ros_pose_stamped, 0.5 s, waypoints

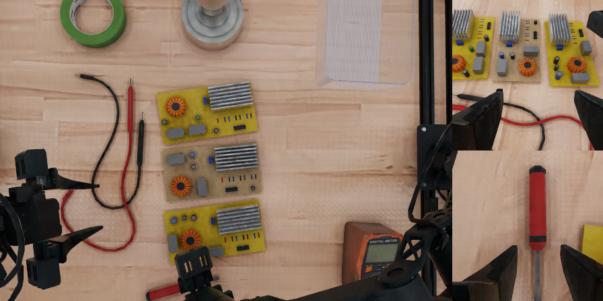R -245 29 44, -10 39 -92, 97 25 0, 34. L -75 170 161, 9 -73 -68, -99 -12 0, 57. Camera -4 -11 704, 3 -4 -100, 1 -100 4
right_pose: {position: {x: -0.2448, y: 0.0290, z: 0.0443}, orientation: {x: -0.598, y: -0.775, z: -0.127, w: 0.160}}
right_gripper: {position: 0.0343}
left_pose: {position: {x: -0.0748, y: 0.1702, z: 0.1612}, orientation: {x: 0.687, y: -0.605, z: 0.301, w: 0.267}}
left_gripper: {position: 0.0574}

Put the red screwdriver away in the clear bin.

right_pose: {position: {x: -0.2505, y: 0.0463, z: 0.0170}, orientation: {x: -0.601, y: -0.773, z: -0.127, w: 0.160}}
right_gripper: {position: 0.0276}
left_pose: {position: {x: -0.0748, y: 0.1703, z: 0.1612}, orientation: {x: 0.687, y: -0.605, z: 0.301, w: 0.267}}
left_gripper: {position: 0.0580}
